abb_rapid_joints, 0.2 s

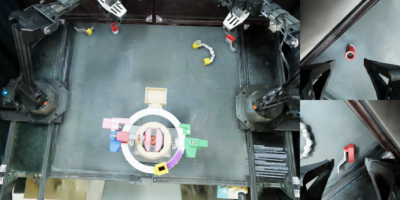R joints -72 8 20 -1 59 -26, 352 -356 91, 6 -2 -100, 72 -69 6, 53. L joints 53 28 -11 0 73 4, 375 189 92, 0 0 -100, -66 -75 0, 52. Camera -254 -10 1008, 27 1 -96, 4 -100 0
T_ROB_R: MoveAbsJ [-71.7,8.2,19.7,-1.5,59.3,-26.1], vmax, fine, tool0;
T_ROB_R: g_MoveTo 52.9;
T_ROB_L: MoveAbsJ [53.3,27.7,-11.2,-0.3,73.5,3.7], vmax, fine, tool0;
T_ROB_L: g_MoveTo 52.2;

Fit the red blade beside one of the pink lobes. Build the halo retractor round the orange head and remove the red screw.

T_ROB_R: MoveAbsJ [-71.4,9.1,20.1,-1.6,57.8,-25.7], vmax, fine, tool0;
T_ROB_R: g_MoveTo 53.6;
T_ROB_L: MoveAbsJ [53.4,28.4,-10.3,-0.3,72.4,3.5], vmax, fine, tool0;
T_ROB_L: g_MoveTo 53.2;
